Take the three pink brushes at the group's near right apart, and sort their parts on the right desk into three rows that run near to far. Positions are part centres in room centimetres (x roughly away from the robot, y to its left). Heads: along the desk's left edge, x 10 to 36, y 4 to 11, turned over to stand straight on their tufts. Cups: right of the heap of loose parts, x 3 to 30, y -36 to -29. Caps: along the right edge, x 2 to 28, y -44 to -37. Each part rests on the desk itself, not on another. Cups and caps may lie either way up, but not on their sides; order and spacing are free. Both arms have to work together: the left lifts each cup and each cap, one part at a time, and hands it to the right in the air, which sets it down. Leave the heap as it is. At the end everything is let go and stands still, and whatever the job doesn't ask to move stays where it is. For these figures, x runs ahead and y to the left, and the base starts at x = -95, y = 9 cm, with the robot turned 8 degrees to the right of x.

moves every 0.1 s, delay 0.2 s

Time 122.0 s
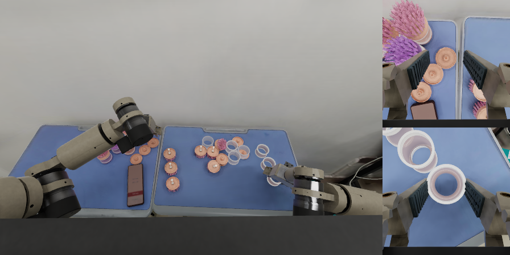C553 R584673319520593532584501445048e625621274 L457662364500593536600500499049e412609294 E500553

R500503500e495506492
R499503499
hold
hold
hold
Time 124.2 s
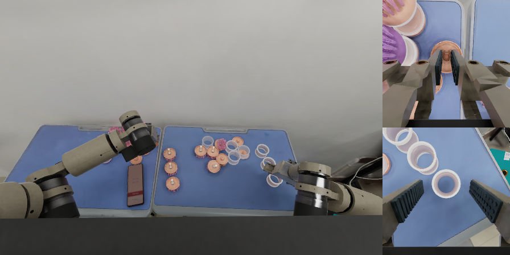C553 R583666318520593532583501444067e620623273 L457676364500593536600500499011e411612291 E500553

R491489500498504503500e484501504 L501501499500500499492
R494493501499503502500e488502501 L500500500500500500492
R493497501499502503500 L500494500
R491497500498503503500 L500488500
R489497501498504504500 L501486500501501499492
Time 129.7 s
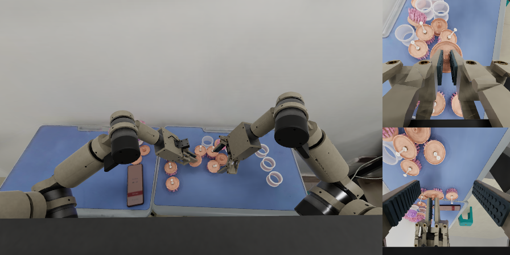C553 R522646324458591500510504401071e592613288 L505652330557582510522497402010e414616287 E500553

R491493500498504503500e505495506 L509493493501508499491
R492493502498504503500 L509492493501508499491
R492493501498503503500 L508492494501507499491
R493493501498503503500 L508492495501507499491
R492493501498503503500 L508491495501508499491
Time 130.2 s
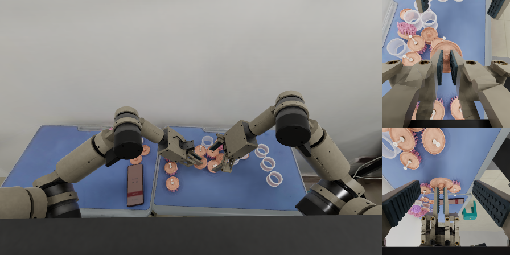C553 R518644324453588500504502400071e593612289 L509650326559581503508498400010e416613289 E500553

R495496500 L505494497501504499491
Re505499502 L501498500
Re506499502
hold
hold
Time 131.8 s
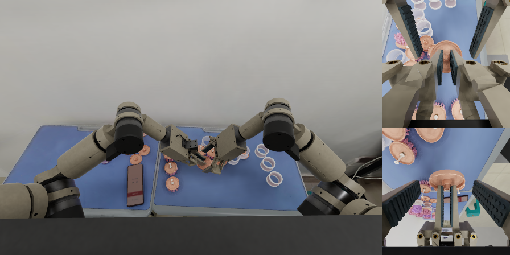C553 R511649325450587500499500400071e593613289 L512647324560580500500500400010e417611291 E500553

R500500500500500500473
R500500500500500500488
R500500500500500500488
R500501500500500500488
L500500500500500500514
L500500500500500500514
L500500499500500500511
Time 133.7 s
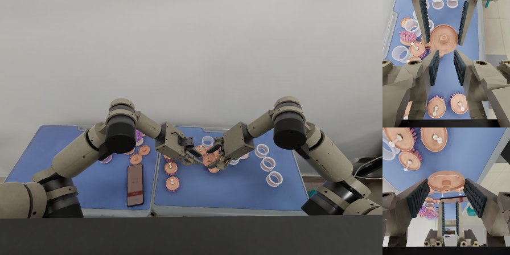C553 R517647327449586501497500400050e598614288 L508643325560580502503500400021e415611291 E500553

R513503505500502501490 L490503503499495501518
R513503505500502501490 L490503503499496501500
R513503505501502502490 L490503503500496501500
R512503504501502502490 L490503503500495501500
R513503504500502501490 L490503503499495501500
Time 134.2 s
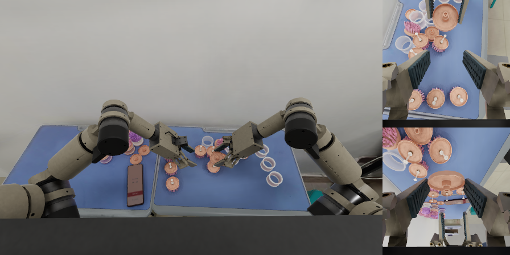C553 R525649329447584504493500400050e604616287 L502644327558581506512499401048e412613290 E500553

R512503505500502501490e513501499 L491503502499496501500
R511503505500502501490 L491503502499496501500
R513503504500503500490 L490503503499496501500
R513503504500503501490 L490503503500496501500
R513503505 L490503503500495501500e501506493
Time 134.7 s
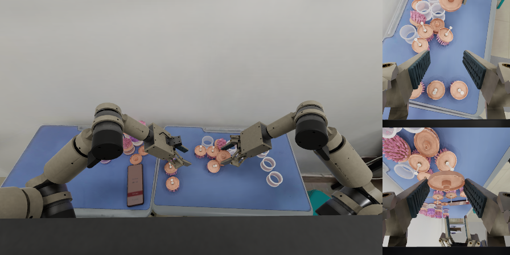C553 R530650332446584506489501401050e609617285 L498646328556582509520497402048e410615289 E500553

R513503505500502501490 L490504503499495501500e502506493
R513503505 L491503502499495501500
R513503504500502501490 L490503503499496501500
R512503504500503501490 L490503503499496501500
R511503504501502501490 L490503503500495501500
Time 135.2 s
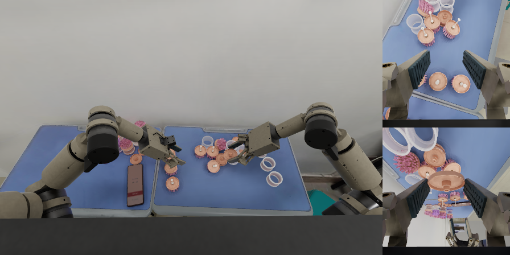C553 R537652334444583509486501401050e614619283 L492647329553584513528497404048e409618286 E500553

R512503505501502501490 L490503502500496501500
R513503505500502501490 L490504502499496501500
R513503504500502501490 L490504503499495501500
R513503504500502501490 L490503503499495501500e503504494
R513503505500502502490 L490503503499496501500e503504494
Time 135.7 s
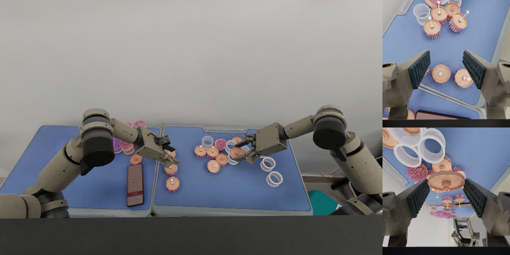C553 R544653337443582512482501402050e619620280 L487649331550585517536496407048e408619285 E500553

R513503505500502502490 L491503502499496501500
R512503504500502501490 L491503503500496501500
R512503504500502501490 L491503503500496501500
R512503504500502501490 L490503502499495501500
R513503505500503501490 L490503503499495501500
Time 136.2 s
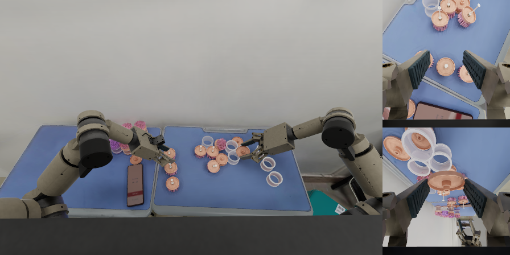C553 R551655339442580514478501402050e623621277 L481650332547586520544496410048e407621282 E500553

R513503505 L490504503499495501500
R513503504501502501490 L490504503499495501500
R513503505501503501490 L490503503500496501500
R513503505 L490503503500496501500
R512503504500502501490 L490503502499496501500e503503495
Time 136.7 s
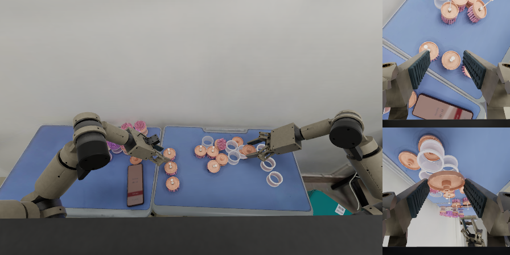C553 R558656342441579517474501404050e627621274 L476652334544587523552496415048e406622281 E500553

R512503504 L490503502499496501500e504503495
R512503504500502501490 L491503503499495501500
R512503505500503501490 L490503503499495501500
R513503505500502501490 L490503503500496501500
R513503505500502501490 L490503503500495501500
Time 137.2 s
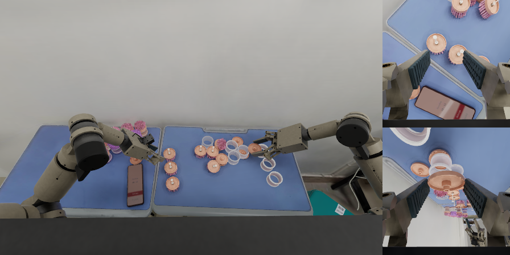C553 R564658344440578520470501405050e631621272 L471654335540588525559496420048e406624279 E500553

R513503505500502501490 L490504502499495501500
R513503504501502502490 L490504502499496501500
R512503504 L490503503499496501500
R512503504500502501490 L491503503499496501500
R512502505500503501490 L490503503500495501500
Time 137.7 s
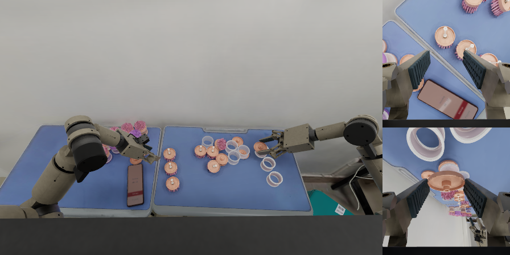C553 R571659347439576523467501406050e634622270 L465655337536589527566496425048e405625277 E500553

R513503504 L489503503500495501500
R513503504500502501490 L490503502499496501500
R513503505500503501490 L490503503499495501500
R513503505500502501490 L490503503499495501500
R512503505500502501490 L490504502499496501500
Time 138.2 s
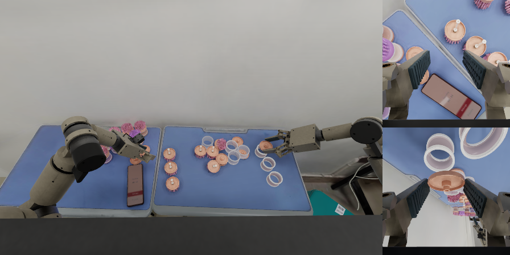C553 R578661350439575525463501407050e636621269 L460657338532590529572497431048e404625277 E500553

R512503504500502501490 L490503503499496501500
R512503504501502501490 L490503503499496501500
R512503505501503501490 L490503503500495502500
R512504504500502502490 L490503503500495502500
R513504504500502502490 L491503502499496501500
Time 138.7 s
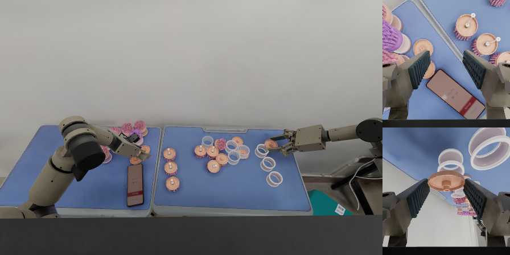C553 R584663352439574529459501409050e639621267 L454658340527591530578497438048e403626276 E500553

R513504505 L490504502499495501500
R512504505500502501490 L489504503499495501500
R512503505500503501490 L489503503499496501500
R512503504 L491503503500496501500e504502496
R510506503500502501490 L491503503500496501500e505502495
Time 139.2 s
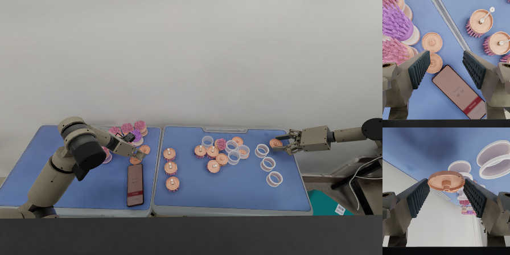C553 R591665355438572531456500410050e640620266 L449660341522592531583498445048e403626275 E500553

R508507503 L492503501499496501500
R507507502500502501490 L492502502499496501500
R506506503 L493502502500497500500
R505507502500501501490 L494502502500497500500
R504504502 L495502501
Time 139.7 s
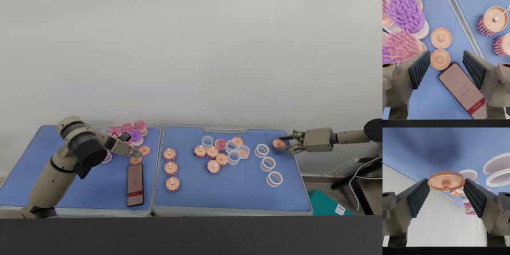C553 R596668356438571533453500412050e641620266 L444661342519593532587499451048e403627274 E500553

R502504501500501501490 L496501501500498501500
R501506501 L495501501
R501506500 L496502501499498500500
R501505500500501500490 L496502501
R500504500 L497501501500499501500
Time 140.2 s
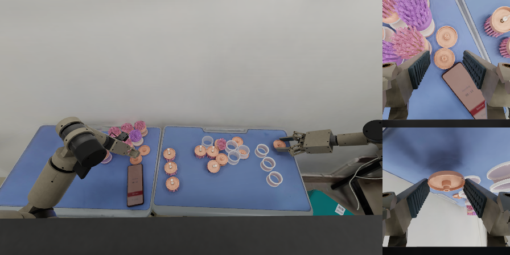C553 R597671357438570534451499413050e641621265 L442662343516593533589500455048e403627274 E500553

R500504500 L498500501
R500504500
R500504500501501501490
R500503500
R500503499
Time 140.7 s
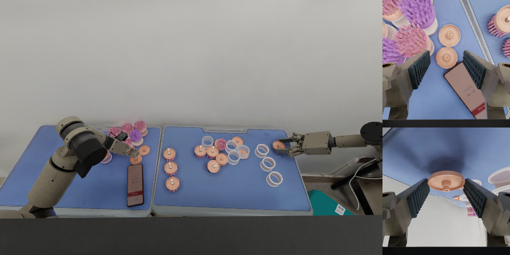C553 R598673357438570535450500413050e640621265 L441662343515593532590501456048e403627274 E500553

R500502500
R500502500
R500502500
R499502500
R499502500
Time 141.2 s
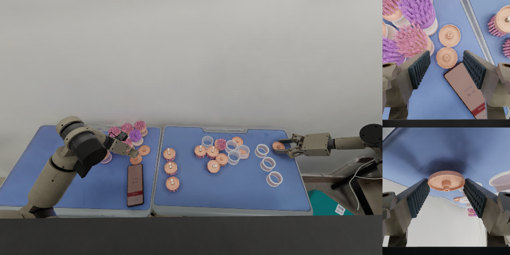C553 R598675357438569536450500413050e640622264 L441662343515593532590501456048e403627274 E500553

R500503500
R500503500 Le504501497
R500502500 Le505501497
R500502500
R500502500
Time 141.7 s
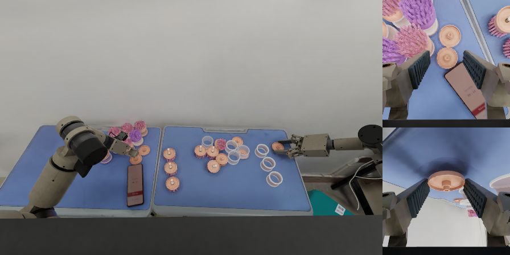C553 R598676357438569536450500413050e640622264 L440662343515593533590501456048e404627274 E500553

R500502500500501500490
hold
hold
hold
hold
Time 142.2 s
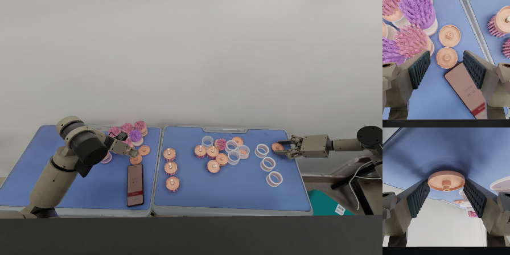C553 R598677357438569536449500414050e640622263 L441662343515593533590501456048e404627273 E500553

R500500500500500500517 L500506500500500499474
R500500500500500500517 L500512500500500499474
R500500500500500500514 L499514499500499500482
L500514499
L500513499
R501494500 L500513499
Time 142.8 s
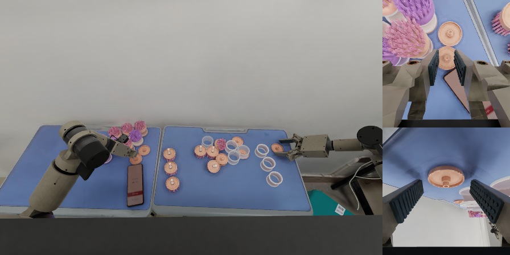C553 R598677357438569537449500414066e640622263 L441667343516593533590500457022e403628271 E500553

R502488499 L500514500
R502486499 L499514500
R502488499 L499513499
R501488499500499500507 L500509499
R501487499499499500507 L500506500
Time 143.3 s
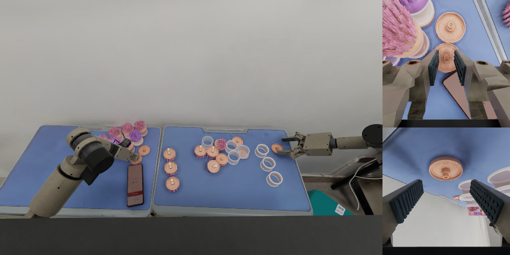C553 R598672357438569536449500414066e641622263 L441674343516593533590500457022e401630268 E500553

R499488498499499499505 L499504500500500500478
R496489497 L499501500500500500478
R492491496500498499500 L500500500500500500488
R490493496500497499500 L500500500500500500491
R489493496500497499500 L500500500500500500491
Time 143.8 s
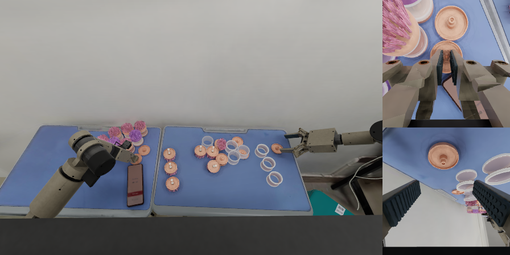C553 R597666355438570535451499413072e642620264 L441676343516593533590500457010e401631267 E500553

R490494496 L500500500500500500491
R489496496500498499500 L500494500
R488498495 L500488500
R488497495499498499500 L501486500
R488497495499497499500 L501486500500501499491
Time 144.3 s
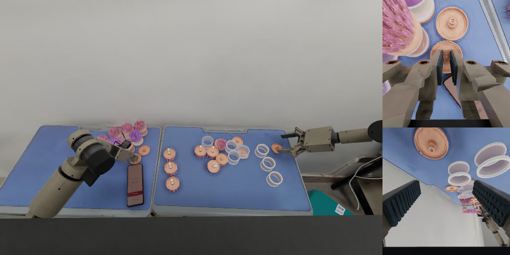C553 R592663353438571532455500411072e642621265 L440675343515593533590500457010e401630267 E500553

R487497496500498499500 L501486500
R487498496500498499500 L500486501
R487498495500498499500 L501486501
R489497496500498499500 L501488500
R489498496499498499500 L504489499500503500491
